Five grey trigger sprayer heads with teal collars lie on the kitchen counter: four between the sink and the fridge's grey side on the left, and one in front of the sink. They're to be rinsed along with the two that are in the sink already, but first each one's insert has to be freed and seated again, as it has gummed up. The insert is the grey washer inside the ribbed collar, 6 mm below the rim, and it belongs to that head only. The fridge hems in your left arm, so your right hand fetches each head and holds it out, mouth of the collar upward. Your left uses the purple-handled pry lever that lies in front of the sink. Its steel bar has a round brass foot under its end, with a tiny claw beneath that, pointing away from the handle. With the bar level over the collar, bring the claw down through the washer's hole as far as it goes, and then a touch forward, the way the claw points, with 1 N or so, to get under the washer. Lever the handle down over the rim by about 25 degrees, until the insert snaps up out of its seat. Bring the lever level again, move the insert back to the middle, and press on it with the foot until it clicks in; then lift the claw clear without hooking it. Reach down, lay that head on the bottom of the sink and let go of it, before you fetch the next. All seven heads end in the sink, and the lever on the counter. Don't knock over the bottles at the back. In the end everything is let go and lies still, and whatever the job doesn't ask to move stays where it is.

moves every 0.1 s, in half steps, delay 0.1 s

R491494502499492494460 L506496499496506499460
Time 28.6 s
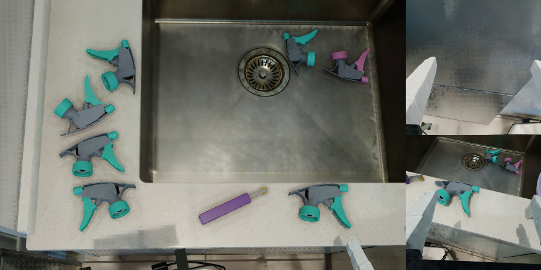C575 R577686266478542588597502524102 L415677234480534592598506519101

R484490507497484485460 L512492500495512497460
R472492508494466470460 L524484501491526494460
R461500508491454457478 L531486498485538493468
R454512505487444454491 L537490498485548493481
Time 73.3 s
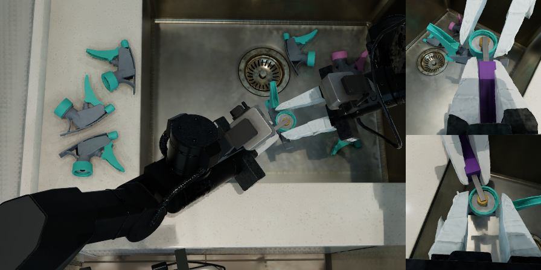C575 R543696306419555481476499597031 L538694303573545552558500418016

L498506498497498505490
L498504500
L498502500
L498498500
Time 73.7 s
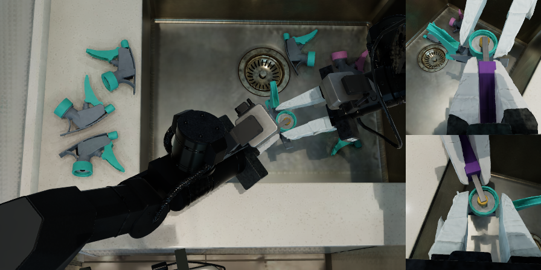C575 R543696306419555481476498597031 L539694303572547551558500419016

L498492500
L498490500
L498488500
L498488500
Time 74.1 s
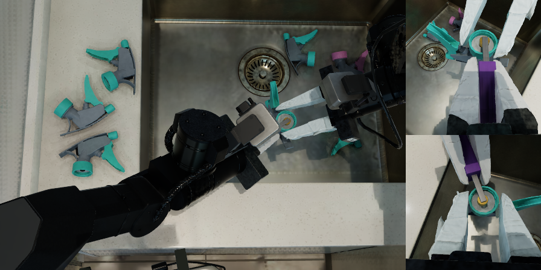C575 R543696306419555481477499597031 L538694303572548551558500419016

L498490500
L498490502
L498490502
L498492502
L500492502
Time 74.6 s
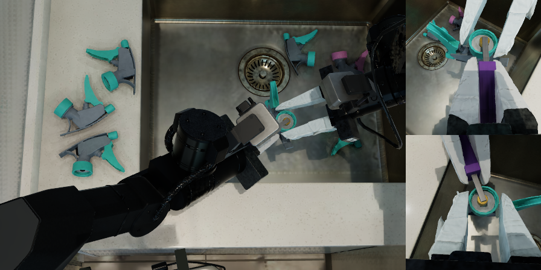C575 R543696306418555481477499597031 L538694303571548551558500419016

L500494502
L500494502
L500494502
L500494502
L500494502
L500496502
L499494504
L501496504
L502496502
L502496502
L502496502
L500496502
hold
hold
L502496502
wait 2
L500496500
L500496500
L500490502
L500486502
L500480502
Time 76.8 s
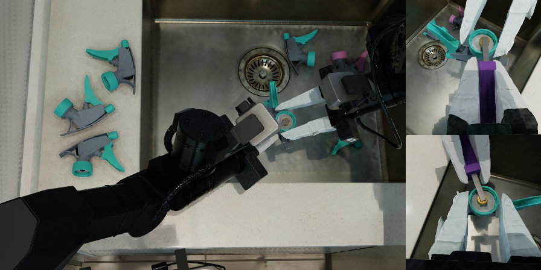C575 R542696306418555481476499597031 L538694303571549551558500419016

L502474502
L502474502
L502476502
L502484500
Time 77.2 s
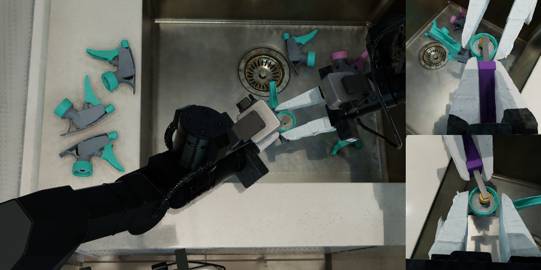C575 R542696306418555481476499597031 L538691303571549551558500419016

L502490500
L502490500
L502490500
L502492500
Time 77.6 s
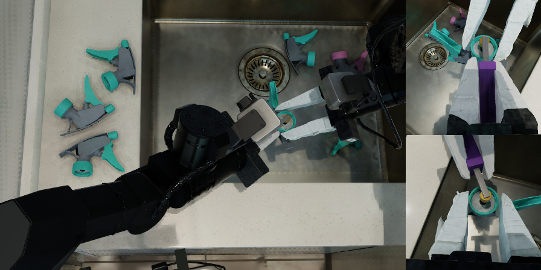C575 R542696306418555481476499597031 L538691303571549551558500419016

L500494500
hold
hold
hold
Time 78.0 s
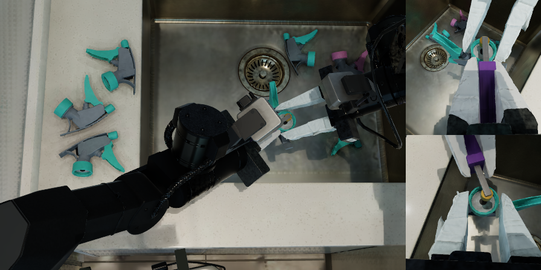C575 R542696306418555481476499597031 L538690303571548551558500419016

hold
L498498498
L495492495
R500506500 L493492486
R500512500 L492496480498496500490
R499536506500498492490 L498512461496490499490
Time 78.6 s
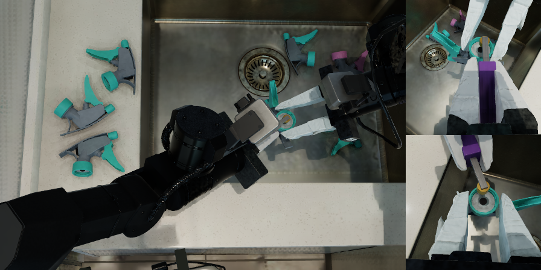C575 R542697307418555482476497597031 L537689301570548552560500420016

R500562510499496485490 L501524445496488499490
R492590519504490472490 L500532422495488497490
R489612522506488460490 L494530413495486495490
R480614526509486455490 L487522405494486491490
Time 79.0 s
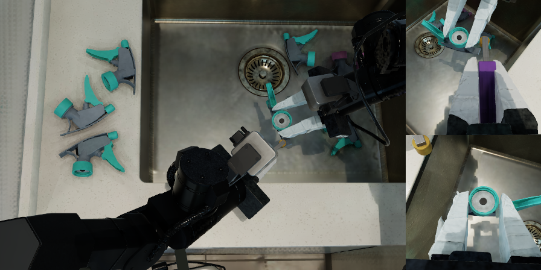C575 R543713311433572481472499596031 L536693289565548559569495427016

R476614528513486450490 L484516403494486489490
R468614526517488448490 L482516408496486491490
R465616521517490450490 L485516415496488491490
R465606511518490451490 L491514437497492493490
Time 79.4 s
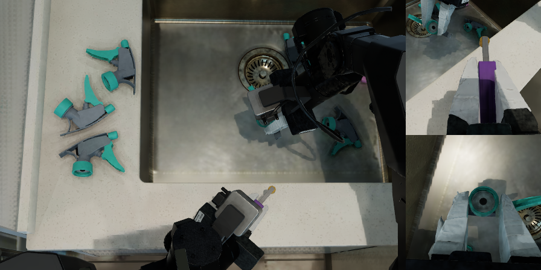C575 R541735319467594489466499594031 L533695272562544565576487437016

R464596505521492449490 L493514456498496498490
R464570499523492450490 L497512477
R464552499527492450490 L500508490
R465544499527492457490 L500504498
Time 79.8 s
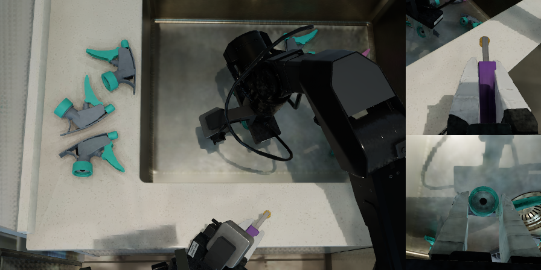C575 R537748322505600508463495593031 L532696267561544566577485438016

R468544497527494461490 L498506500
R479552494516496471490 L500506498
R482558490508494483490 L500504498
R491552492504498491490 L500504500
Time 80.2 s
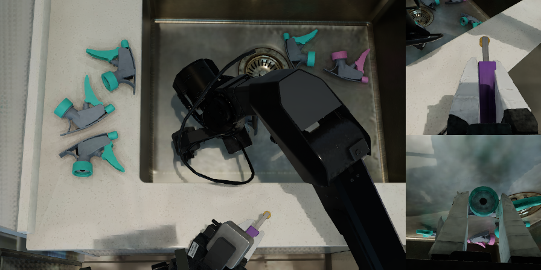C575 R533756323525594523458489590031 L532697266561544566577485438016

R496542491
R495526493
R495514495
R494506499
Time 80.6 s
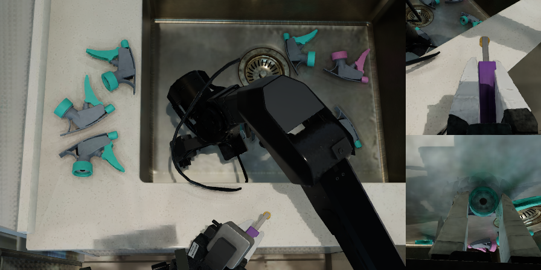C575 R533761322527593523458490590031 L532697266561544566577485438016

R496502499
R496500497
R496500497
R496500499
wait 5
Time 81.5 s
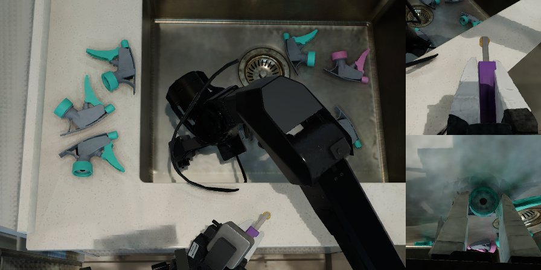C575 R533761322527593523458489590031 L532697266561544566577485438016

R500500500500500500516
R500500500500500500516
R498494498500500500511
R496488497
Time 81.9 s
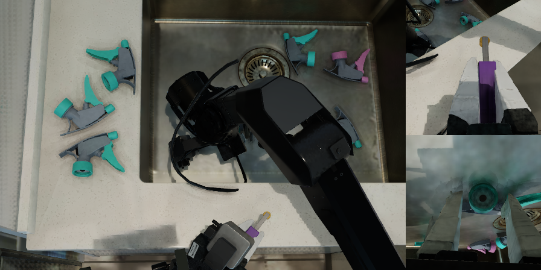C575 R532761322527593523459489590045 L532697266561544566577485438016

R493468496498498502500
R489448496496496501500
R478418506491482502500
R468398516485470503500
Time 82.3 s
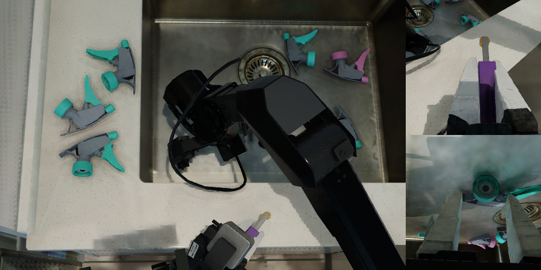C575 R531754320527594520453495588045 L532697266561544566577485438016

R455380527486454509500
R446376534488440516500
R437380507496450520500
R430388483504466521500
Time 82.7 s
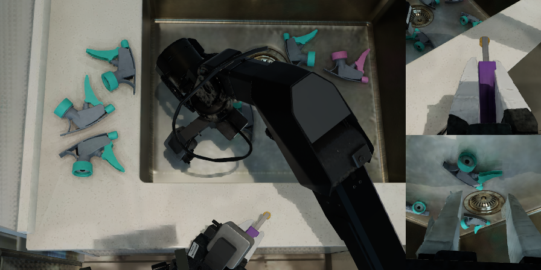C575 R522733324513597518425498566045 L532697266561544566577485438016

R426400442507484516500
R434410415510502512500
R435416401517506506500
R437418403524506501500
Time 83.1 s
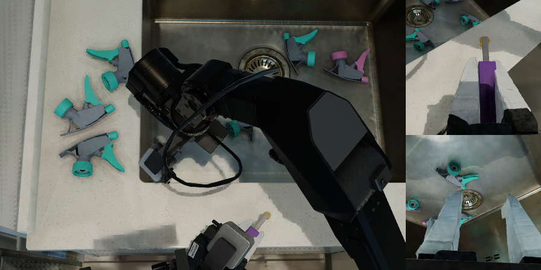C575 R509716310507596527425487565045 L532697266561544566577485438016

R418422413535492501500
R405428425544482497500
R389442444542464493500
R374458457538446485500
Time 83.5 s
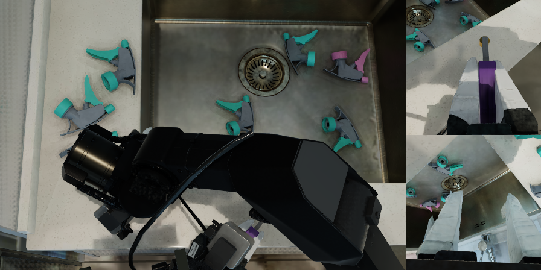C575 R491700297504584554418472550045 L532697266561544566577485438016

R384484470519440486500
R393502474503438486500
R427510477482448496500
R454512476466458505500
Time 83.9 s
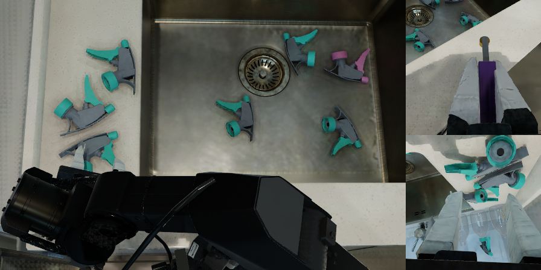C575 R470698291486582555403477509045 L532697266561544566577485438016

R481504486472474506500
R498496500480490506500
R502496500489496504500
R503496505
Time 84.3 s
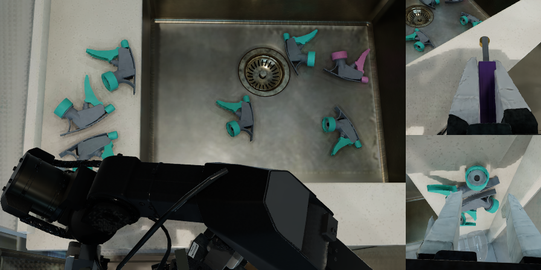C575 R467699288476589539403474501045 L532697266561544566577485438016

R503498505
R503500505
R503500505
R503500505
R504500503
hold
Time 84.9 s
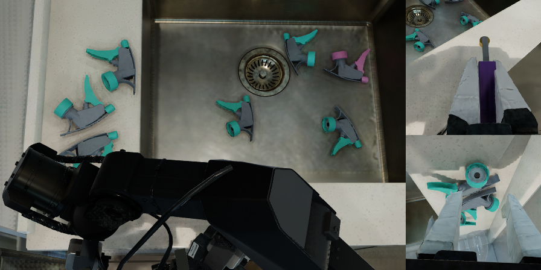C575 R468699288476589539403474501045 L532697266561544566577485438016

hold
hold
hold
R500506502
R500512502
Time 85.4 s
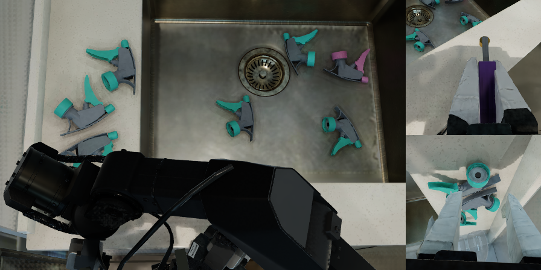C575 R468699288476589539403474500045 L532697266561544566577485438016

R499526504500498498500
R499538506
R500544508
R499546506
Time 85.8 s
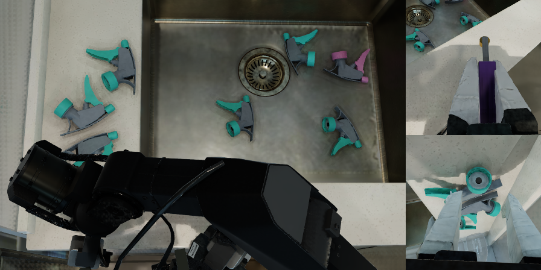C575 R467704290476589540404474500045 L532697266561544566577485438016

R499540504
R497534504
R500524502
R500516500
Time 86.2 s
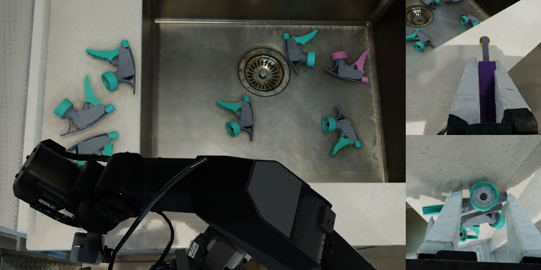C575 R467709291476589539403474500045 L532697266561544566577485438016

R500510498500498500470
R498506498500498500470
R500504498500500500483
R500502500500500500486
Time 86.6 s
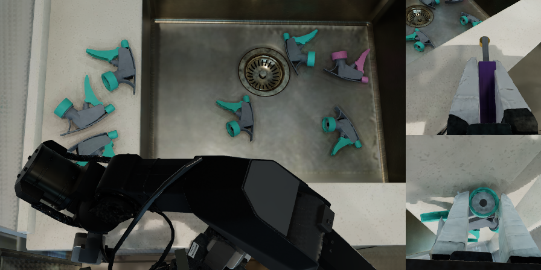C575 R467711291476589539404474499030 L532697266561544566577485438016

R500502500498500500486
R500502498498500500486
hold
hold
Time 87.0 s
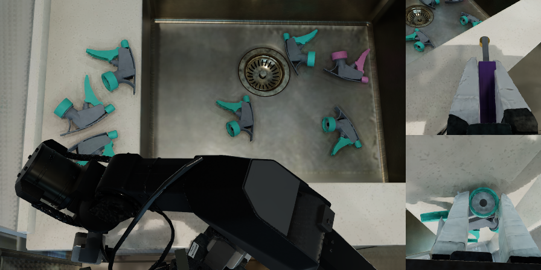C575 R467710291475589539404474499030 L532697266561544566577485438016

hold
R500492500
R500482500
R507460514502504500490
R515442528506506501490
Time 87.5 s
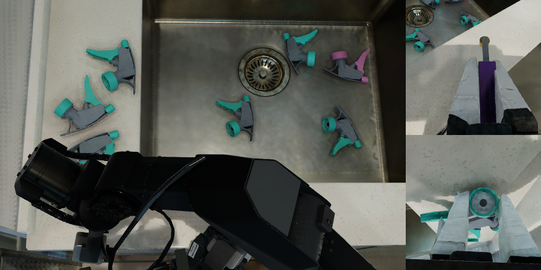C575 R468709291477590538403475499030 L532697266561544566577485438016

R539434559509512504490
R560432584509518504490
R587444604507524504490
R594458606503526505490
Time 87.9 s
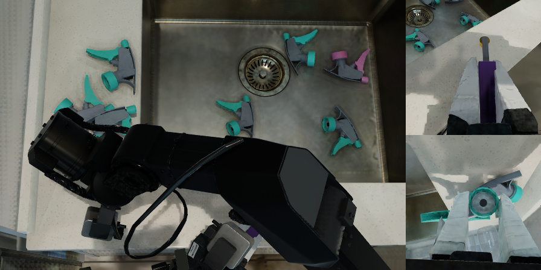C575 R478699304481588544404474508030 L532697266561544566577485438016

R602492589488530508490
R603520573477532512490
R596548530460532514490
R583562493449530518490
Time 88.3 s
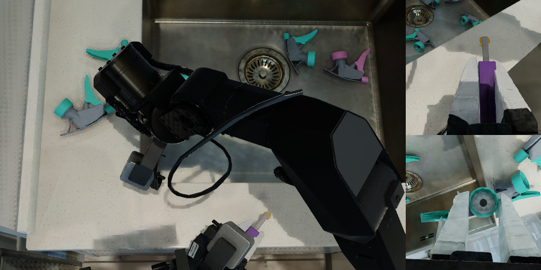C575 R496704316481593531410471532030 L532697266561544566577485438016

R576562461441526518490
R575558442439524518490
R589546447439524518490
R603540458439526518490
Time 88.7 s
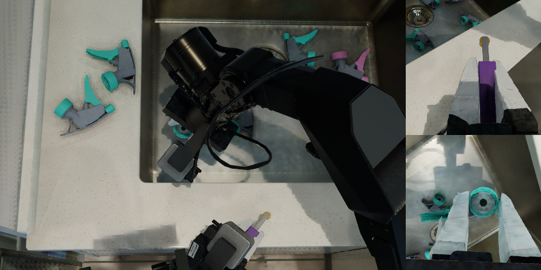C575 R509717305468594491421479557030 L532697266561544566577485438016

R615520489445534521490 L504496511
R622506505448540526490 L507494524502502502490
R612470530455546527490 L515482554502506502490
R602444540461550529490 L518472579503508505490
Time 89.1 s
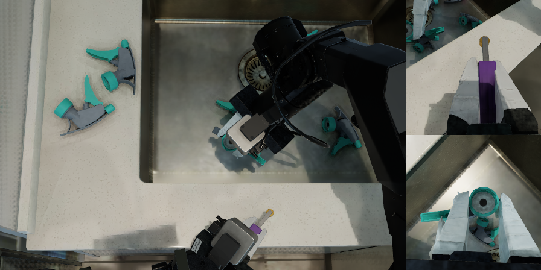C575 R531717303445577467442493581030 L534697269563546563575487435016

R570412545472546527490 L516458599505508505490
R551398541476542519490 L515450605505508503490
R522414529487526514490 L508446606505506503490
R512436519492516507490 L505444603507506504490
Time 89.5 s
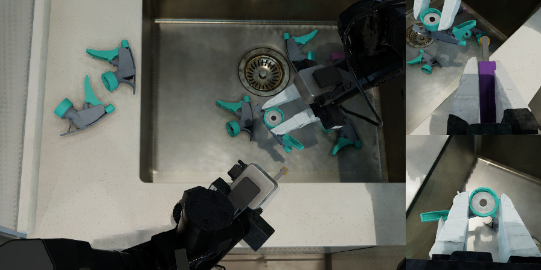C575 R541700311426561473467501594030 L538690287565547559570492429016

R503466507497506504490 L503456593507508506490
R501486504 L501472584505510507490
R500496502 L499500563503506507490
L498516547501502504490
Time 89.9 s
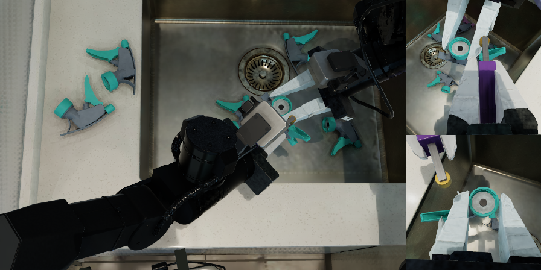C575 R541696312424560474469502595030 L538683303567547557566498425016

L497526522
L496526511
L494516507
L497510505
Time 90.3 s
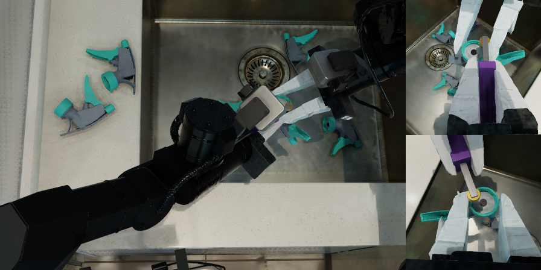C575 R541696312424560474469502595030 L538687306567548556565498424016

L497506504
hold
hold
hold
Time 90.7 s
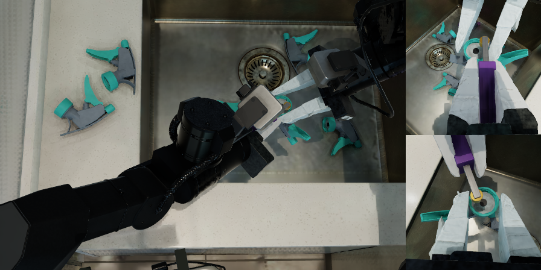C575 R541696312424560474469502595030 L538688307567549556565498424016

L498502502
L498504502500500498490
L497508504497500495490
L495512505495500493490
L494516509497500493490
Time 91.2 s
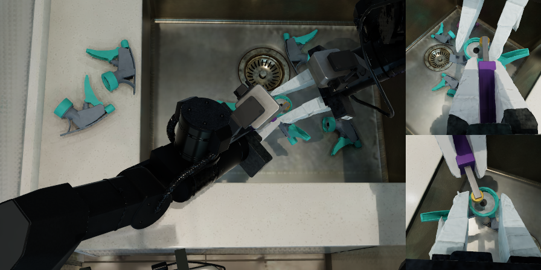C575 R541696312424560474469502595030 L537689307569547555564495424016

L492520507497498495490
L495520505495498495490
L498518502
L500514502
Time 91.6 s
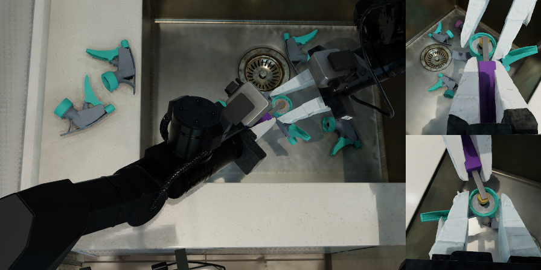C575 R541696312424560474469502595030 L537692308570546555565492424016

L502514500
L502510500
L502512502
L502506502
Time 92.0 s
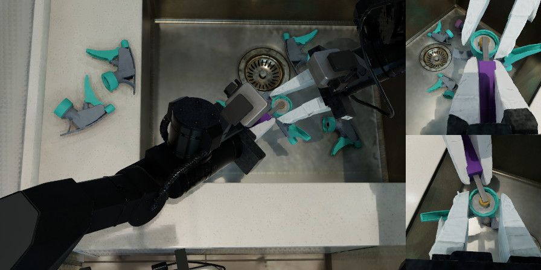C575 R541696312424560474469502595030 L537693308570545555564492424016

L502508500
L502508500
L500508500
L500508498
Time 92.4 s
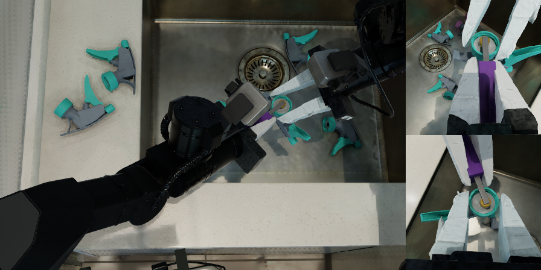C575 R541696312424560474469502595030 L537693309570545555565492424016

L500508498
L500508498
L500508498
L500508498
L500508498
L498506498
L498504498
L498504500
hold
L498504500
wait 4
L500504500
L500504500500500498490
L502506500506500493490
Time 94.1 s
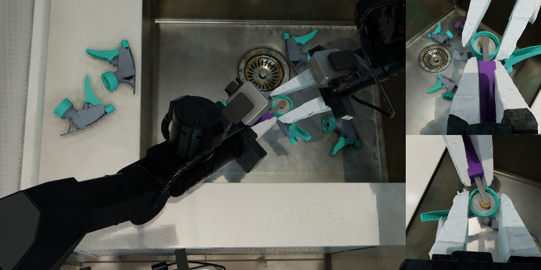C575 R541696312424560474469502595030 L537694309571544555564491424016

L502508500508500489490
L502510498513498486490
L500512498516498483490
L500512498516498481490
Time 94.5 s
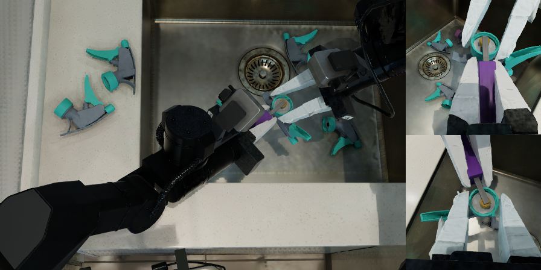C575 R541696312424560474469502595030 L538694309574532559564491424016

L500512498516498481490
L500512498516498481490
L500512500516498481490
L502512500516496481490
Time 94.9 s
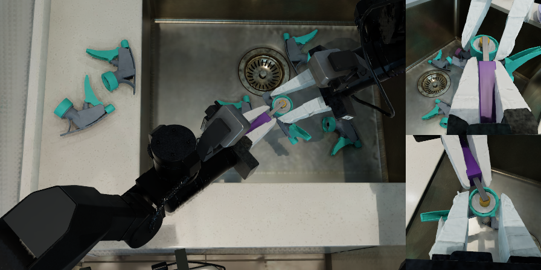C575 R541696312424560474469502595030 L538695309577514563564491423016

L502512500514496482490
L502512498509498488490
L502512498506500493490
L502512498
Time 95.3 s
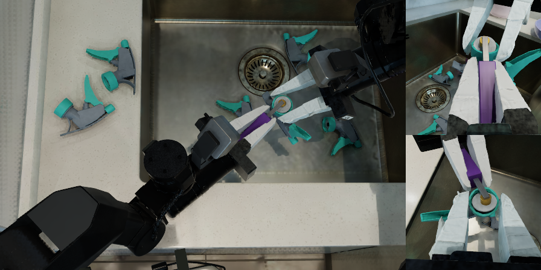C575 R541696312424560474469502595030 L538695309576501565564491424016

L502510500
L504510501
L504510499
L500500500500500500490
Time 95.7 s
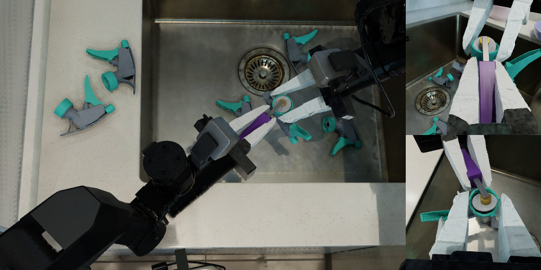C575 R541696312424560475469501595030 L538695310576500565564491424016

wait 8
L498502498
L497502493
L496504491
L496506491497500504490
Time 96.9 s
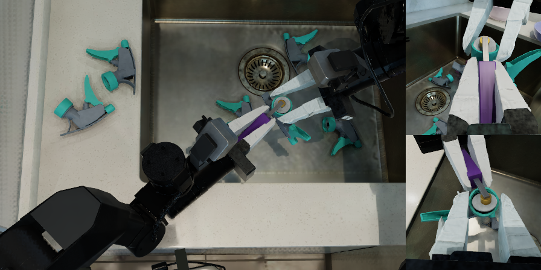C575 R541695311424559474469502595030 L537695309576499565564491424016

R504502503 L496506489494500507490
R504502503 L500504492489502512490
R504502503 L501504494486502518490
R504502503 L501502494483502521490
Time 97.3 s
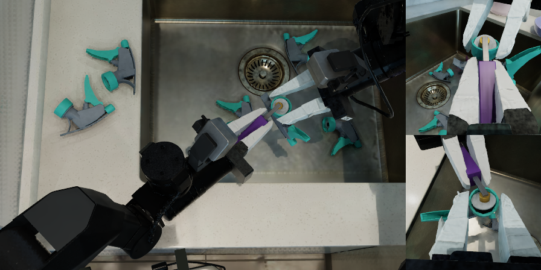C575 R541696311424559474469502595030 L537695308576508564565491424016

R504502503 L503500495481502523490
L503500496481504523490
L503498496481504523490
L502498498481502523490
